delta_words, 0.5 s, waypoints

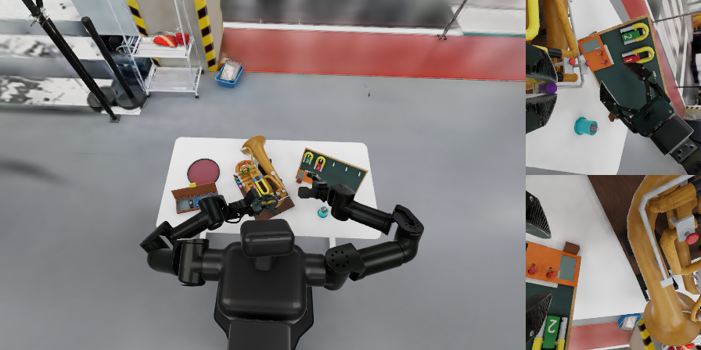R 220 1274 633, -28 72 63, 6 -64 77, 63. L 54 1230 510, 79 48 39, 44 1 -90, 15. Camera 1415, -1 88 47, 100 1 0

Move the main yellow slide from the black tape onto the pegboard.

R left 19 up 59 near 6 tipnear 9 ccw 9 tipleft 1 close 11 L left 5 down 12 tipnear 1 ccw 1 tipleft 1 close 15
